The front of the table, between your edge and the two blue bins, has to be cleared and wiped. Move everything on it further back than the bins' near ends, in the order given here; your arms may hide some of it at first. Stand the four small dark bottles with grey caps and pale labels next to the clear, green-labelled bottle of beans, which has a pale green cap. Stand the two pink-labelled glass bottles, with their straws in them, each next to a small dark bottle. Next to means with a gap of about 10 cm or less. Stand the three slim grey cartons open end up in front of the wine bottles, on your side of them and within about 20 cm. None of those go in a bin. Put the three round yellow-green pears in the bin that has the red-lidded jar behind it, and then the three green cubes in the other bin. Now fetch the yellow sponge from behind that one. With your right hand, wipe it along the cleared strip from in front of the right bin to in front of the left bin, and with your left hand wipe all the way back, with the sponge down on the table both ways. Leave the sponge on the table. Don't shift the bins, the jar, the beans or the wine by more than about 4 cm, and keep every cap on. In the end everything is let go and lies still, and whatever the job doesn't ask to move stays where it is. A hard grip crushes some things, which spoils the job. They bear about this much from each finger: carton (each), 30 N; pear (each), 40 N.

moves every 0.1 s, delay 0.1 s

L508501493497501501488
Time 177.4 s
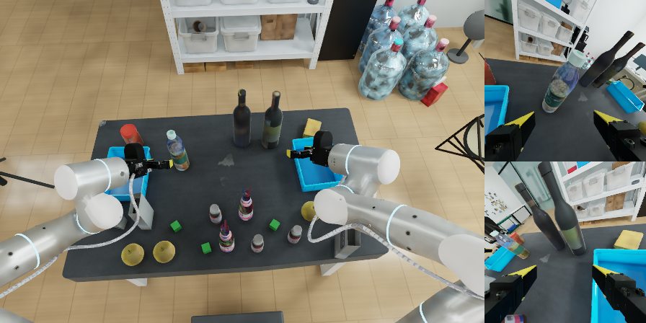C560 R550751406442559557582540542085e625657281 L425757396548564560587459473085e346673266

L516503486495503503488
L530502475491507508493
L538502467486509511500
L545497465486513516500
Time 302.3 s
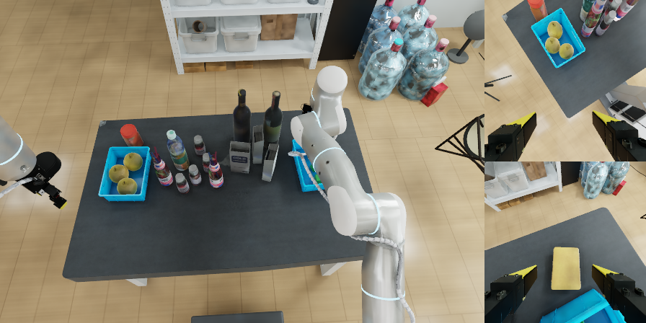C560 R579778461505594535595506470084e579689320 L355724344499600500587501450081e349656223

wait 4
R500510501
R501519503500499500500
R500534503
R498542502
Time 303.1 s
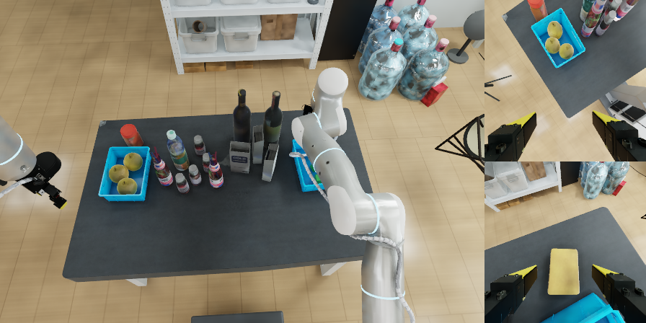C560 R581783463505593536595506470084e579692322 L355724344499600500587501450081e349656223

R496537499
R496529498
R496515500500499501460
R496508499499500501460
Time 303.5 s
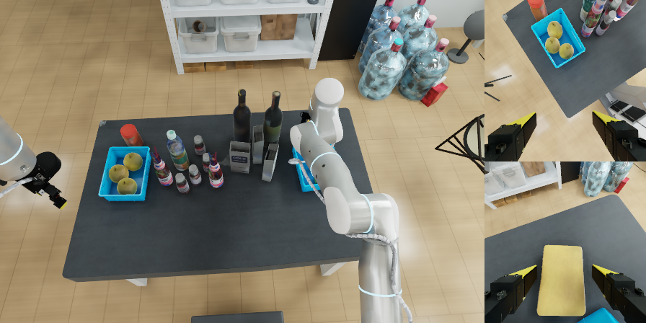C560 R581794463505594535595506471070e579697324 L355724344499600500587501450081e349656223

R496502500500500501460
R495501501500500500460
R496502500500500500460
R496502500500499500460
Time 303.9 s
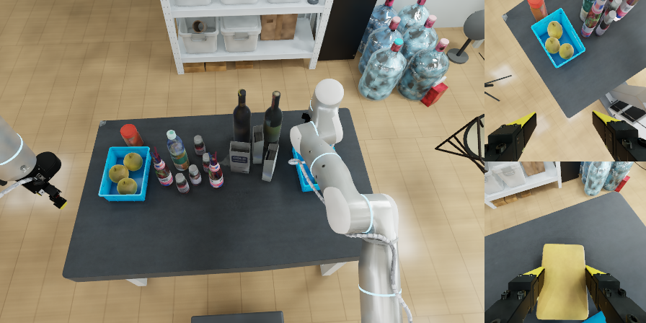C560 R581794463505594535595506470055e579698324 L355724344499600500587501450081e349656223

R497501500
R497501500
R498501500
hold
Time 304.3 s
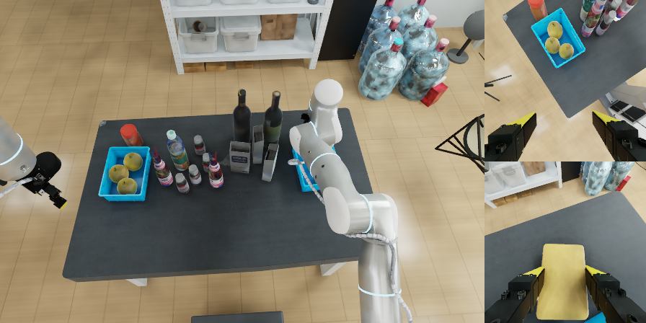C560 R580795463505594535595506471055e578698324 L355724344499600500587501450081e349656223

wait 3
R500488500500499500490
R500476500500498500490
R500453501501494501490
R501437502501490501490
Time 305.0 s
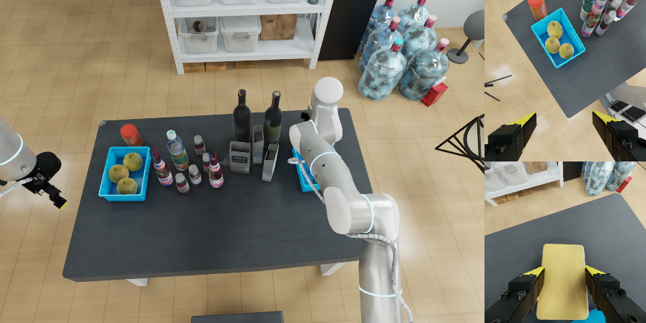C560 R579788462503594533597505476055e580694322 L355724344499600500587501450081e349656223

R502425502502488501490
R501421502502487501490
R500420499502486502490
R500420499502485502490
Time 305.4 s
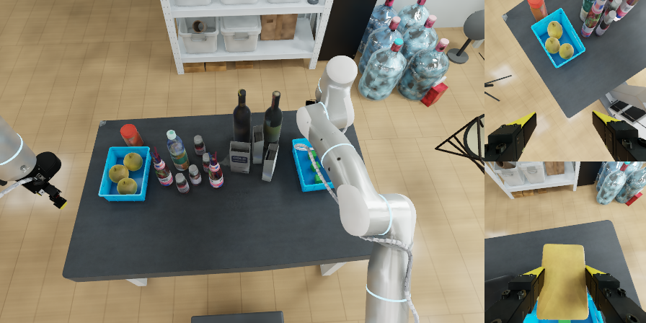C560 R579762460496594533600505497055e585684318 L355724344499600500587501450081e349656223

R501421495502484502490
R500421494503484502490
R501435485503486502490
R501449478503488502490
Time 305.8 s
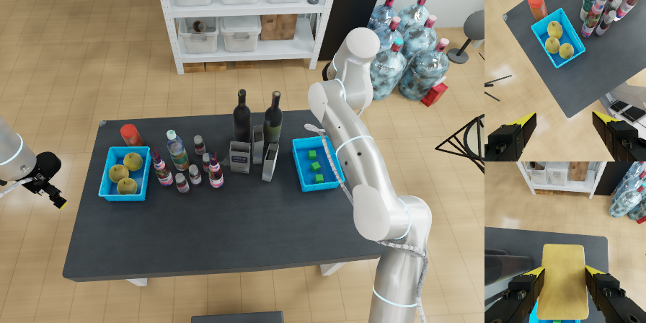C560 R579735457487594532597506522055e592675311 L355724344499600500587501450081e349656223

R502478461500487501490
R502498450499486501490
R501510436498483501490
R502513429499481500490
